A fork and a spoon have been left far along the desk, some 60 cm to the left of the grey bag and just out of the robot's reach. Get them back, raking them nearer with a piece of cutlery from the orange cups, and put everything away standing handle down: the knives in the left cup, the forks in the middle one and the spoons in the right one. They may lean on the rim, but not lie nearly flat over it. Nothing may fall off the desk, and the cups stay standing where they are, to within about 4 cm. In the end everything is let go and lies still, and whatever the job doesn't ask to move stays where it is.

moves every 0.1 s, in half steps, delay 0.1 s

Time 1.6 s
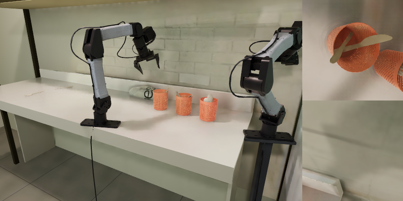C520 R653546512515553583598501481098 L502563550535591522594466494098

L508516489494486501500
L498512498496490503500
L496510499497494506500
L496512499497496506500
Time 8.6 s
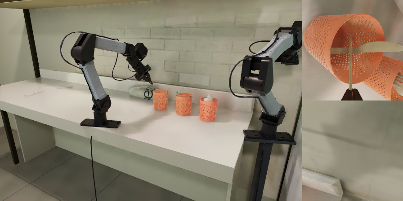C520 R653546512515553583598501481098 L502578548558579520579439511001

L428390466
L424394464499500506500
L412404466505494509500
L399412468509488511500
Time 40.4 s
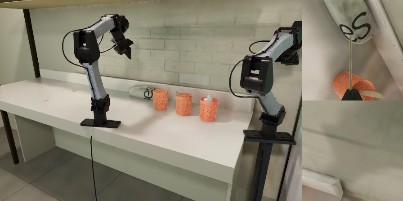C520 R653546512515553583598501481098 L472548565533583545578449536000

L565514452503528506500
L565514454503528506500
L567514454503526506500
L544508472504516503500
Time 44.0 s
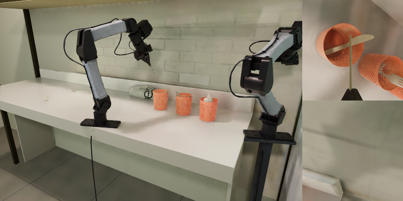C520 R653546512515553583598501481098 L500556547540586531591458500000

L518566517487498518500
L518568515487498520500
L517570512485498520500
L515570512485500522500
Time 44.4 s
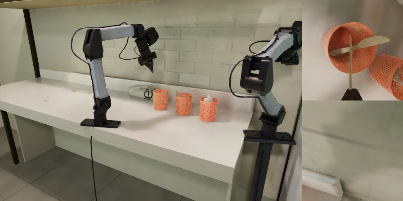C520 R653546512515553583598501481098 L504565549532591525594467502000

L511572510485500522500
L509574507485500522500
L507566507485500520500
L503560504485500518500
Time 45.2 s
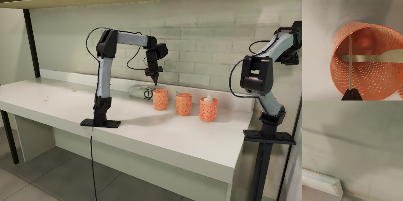C520 R653546512515553583598501481098 L508584552515598513599485506003

L492504497497500504512
L494502497
L492502497
L492502497
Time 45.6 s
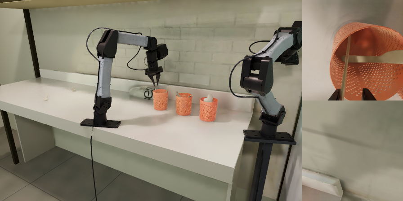C520 R653546512515553583598501481098 L508584552515598513599485506017

L489482494500500498500
L485460492505500493500
L480434487510500483509
L476410483515500476509
L480430487513500478537
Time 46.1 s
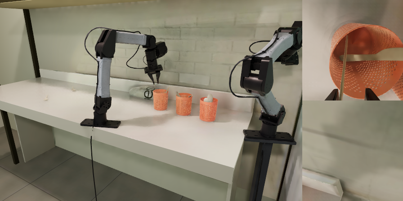C520 R653546512515553583598501481098 L508580552519597516598480505023

L487462494508500485532
L492496497501500494516
L496508497
L497504496
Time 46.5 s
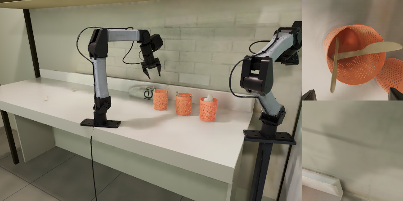C520 R653546512515553583598501481098 L506573551527594522596471504057

L497500496
L495502495
L493502493
L493502493
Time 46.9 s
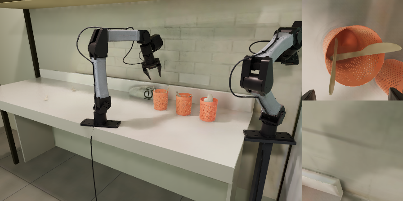C520 R653546512515553583598501481098 L507573551528593523596471503057

L493502493
L493502493
L493502493
L493500493
L493500493
L495500493
L494500499
L490502511
L488506529498500498500
L483510552501498496500
L478516576503498496500
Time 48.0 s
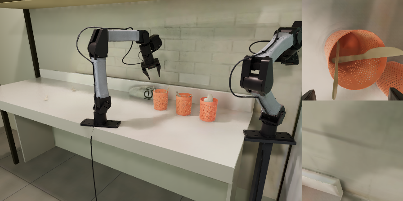C520 R653546512515553583598501481098 L505573555528593524595469506057

L469526593503498496500
L459532610505498495500
L447532624509500493500
L431532636513500492500
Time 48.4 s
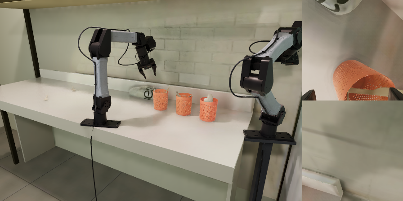C520 R653546512515553583598501481098 L497577573528592528594467512057

L414532644517500492500
L391534649519502492500
L369534648523502495500
L345534645527502497500
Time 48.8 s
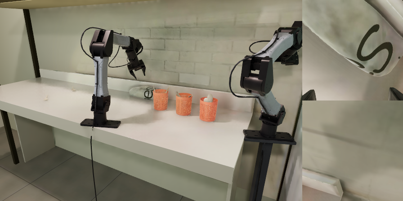C520 R653546512515553583598501481098 L477582597527589538592464518057

L325534634530502500500
L302534621534504503500
L285534602535504507500
L269534580537504513500
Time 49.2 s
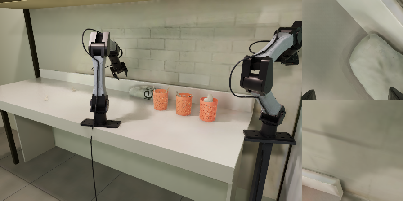C520 R653546512515553583598501481098 L447588614522584549591464521057

L260532557538502517500
L256530530537502523500
L253528505537502527500
L258526482534504531500
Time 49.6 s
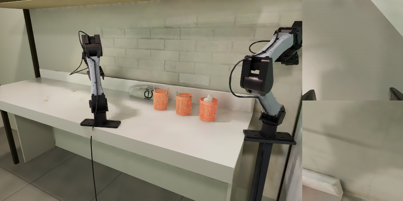C520 R653546512515553583598501481098 L398596620508577564591469526057

L267524461532504535500
L284522441529504536500
L302520427525504538500
L323518418521504537500
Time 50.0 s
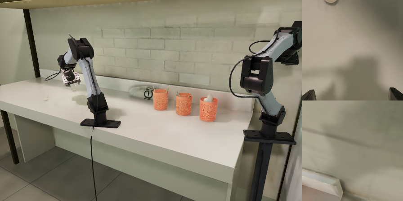C520 R653546512515553583598501481098 L363600610492570571593479531057

L346516415520504535500
L370514416516506532500
L395512425512506530500
L418510437510506528500
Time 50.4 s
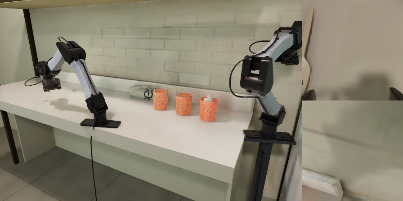C520 R653546512515553583598501481098 L335604593477564574593492536057

L444508454509508521500
L467506473508510515500
L487504492507512509500
L500504502505512505500
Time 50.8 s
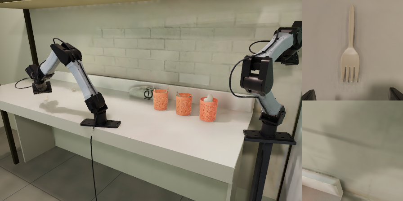C520 R653546512515553583598501481098 L325605584470559574593500537057

L503504506504510503500
L503504504504508503500
L501504504504508503500
L503504504504508501500
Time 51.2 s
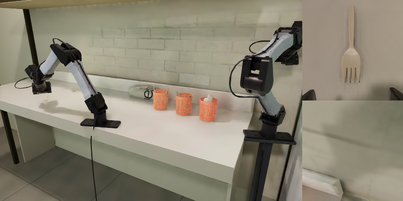C520 R653546512515553583598501481098 L325605585470559575593501536057

L503506504504508501500
L503506504504506501500
L501504504504506501500
L503504504504506501500
L503506504504506501500
L503506504504506501500
L503506504504506501500
L504506503504506499500
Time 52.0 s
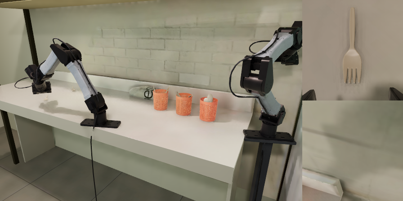C520 R653546512515553583598501481098 L325604585470559575593502536057

L504508503504506499500
L495516520504506499500
L487524535504508499500
L477540549504506499500
L470548557504506501500
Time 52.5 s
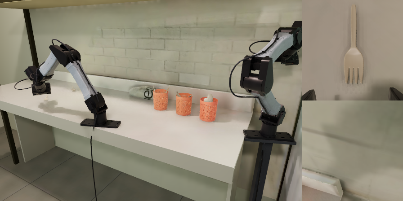C520 R653546512515553583598501481098 L323609587471560575593501536057

L476550559506506503500
L475550553506504503500
L478544543506502503500
L477538535505500505500
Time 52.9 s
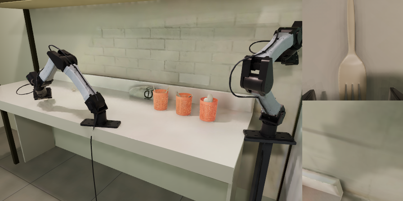C520 R653546512515553583598501481098 L321618594473560575594500533057

L482522528505500505491
L487518520505500505491
L499518510504500501460
L508518501502502500460
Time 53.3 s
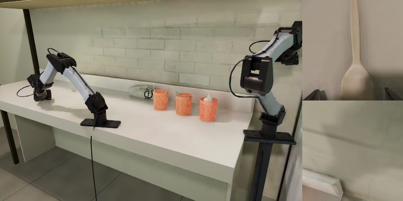C520 R653546512515553583598501481098 L318620597471558577594502534040

L510516499500502498468
L510516499501502496475
L510512497499502496475
L510506497499502496475
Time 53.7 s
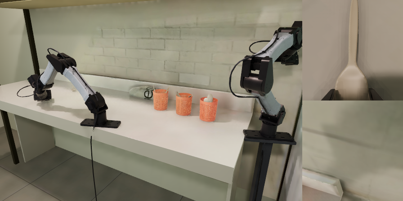C520 R653546512515553583598501481098 L318620597470556577594503534025

L514486488
L515466478
L526440469497502496490
L533416468497502496490
L546406470492502499490
L557408469490502503490
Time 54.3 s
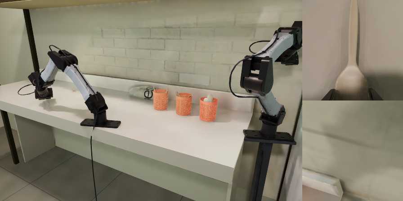C520 R653546512515553583598501481098 L323616594473560575594500534025

L564428472486502502490
L581434464480502501490
L602432461476504501490
L615422453474504501490
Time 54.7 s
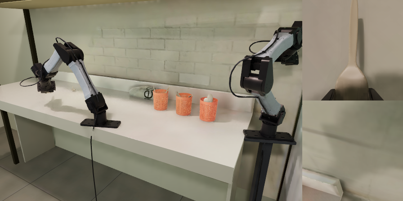C520 R653546512515553583598501481098 L333605589472566570594502535025

L614410449473504503490
L612412444471504502490
L617424441468504500490
L621436438466504497490
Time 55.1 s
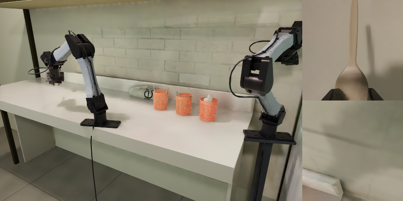C520 R653546512515553583598501481098 L352588582471574561594509533025

L624442434464504495490
L624444430464506495490
L623442428464506495490
L620434429464506497490
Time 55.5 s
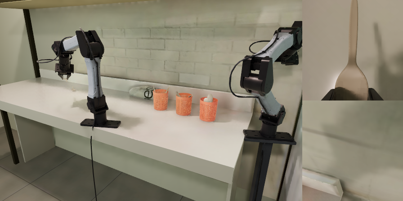C520 R653546512515553583598501481098 L371578574474583550595514527025

L616422431466508499490
L597432438472506500490
L581448440476502499490
L549474454482498498490
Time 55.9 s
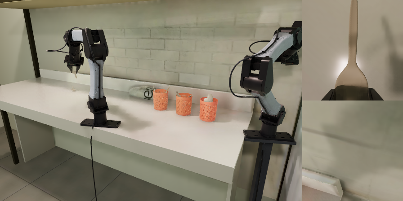C520 R653546512515553583598501481098 L386567568475588541596519519025

L527488467488498496490
L511490479494496497490
L506486489
L503484494
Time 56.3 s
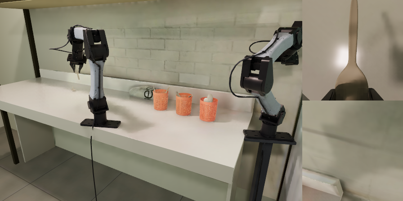C520 R653546512515553583598501481098 L390567564476591534597518518025

L502484498
L502484498
L502484498
L502484498
L502484498
L502484498
L502484498
L502486500
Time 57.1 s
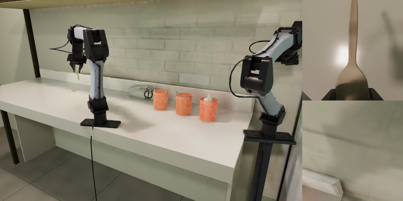C520 R653546512515553583598501481098 L390566564476591534596518519025

L502488498
L502492498
L500494498
L500494500
